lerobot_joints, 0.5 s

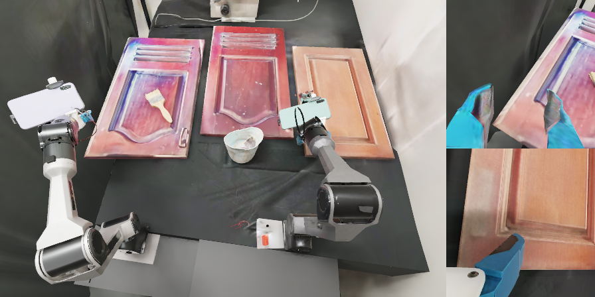R joints 3 78 -42 -37 36 156, 330 -375 59, 44 -39 -81, 0 -90 43, 85. L joints 24 60 -56 15 40 121, 338 444 208, 68 36 -64, 47 -88 1, 58. Camera -160 -35 883, 48 0 -88, -1 -100 -1
{"right_j1.pos": 3.2, "right_j2.pos": 78.2, "right_j3.pos": -42.4, "right_j4.pos": -36.5, "right_j5.pos": 35.8, "right_j6.pos": 155.8, "right_grip.pos": 63, "left_j1.pos": 24.1, "left_j2.pos": 59.9, "left_j3.pos": -56.5, "left_j4.pos": 14.9, "left_j5.pos": 40.2, "left_j6.pos": 121.2, "left_grip.pos": 42}

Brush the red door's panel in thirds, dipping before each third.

{"right_j1.pos": 4.7, "right_j2.pos": 74.4, "right_j3.pos": -48.5, "right_j4.pos": -30.6, "right_j5.pos": 44.9, "right_j6.pos": 149.6, "right_grip.pos": 63, "left_j1.pos": 24.1, "left_j2.pos": 59.9, "left_j3.pos": -56.5, "left_j4.pos": 14.9, "left_j5.pos": 40.2, "left_j6.pos": 121.2, "left_grip.pos": 43}
